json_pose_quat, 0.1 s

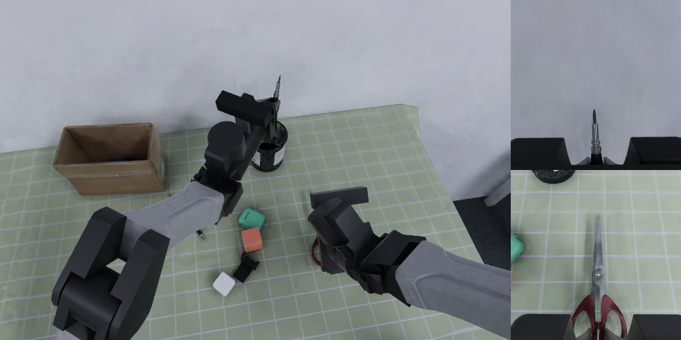R 265 -170 38, 57 -1 -82, -1 -100 1, 13. L 560 -109 171, 80 -58 15, -59 -81 0, 14. Camera 66 12 716, 53 -9 -85, -16 -99 0
{"right": {"position": [0.265, -0.170, 0.038], "rotation": [0.006, 0.955, -0.005, 0.297], "gripper": 0.013}, "left": {"position": [0.560, -0.109, 0.171], "rotation": [0.235, 0.618, -0.201, 0.723], "gripper": 0.014}}

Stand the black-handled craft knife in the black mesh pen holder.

{"right": {"position": [0.263, -0.172, 0.025], "rotation": [0.005, 0.955, -0.006, 0.298], "gripper": 0.000}, "left": {"position": [0.556, -0.106, 0.146], "rotation": [0.233, 0.629, -0.203, 0.713], "gripper": 0.000}}
